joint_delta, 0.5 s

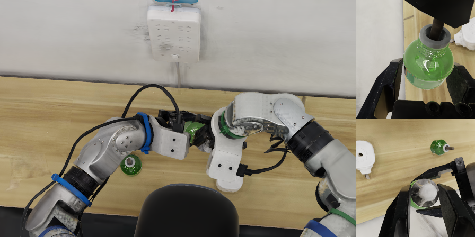R joints -84 -42 69 16 -7 -44 64, 259 -7 200, -12 38 -91, 2 92 38, 26. L joints -32 32 -25 4 18 -6 -48, 295 15 144, 35 -74 -58, -83 4 -56, 43. Camera 15 7 1175, 28 4 -96, 14 -99 0

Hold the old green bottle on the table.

R504542508577471463477489 L500500500500500500500488
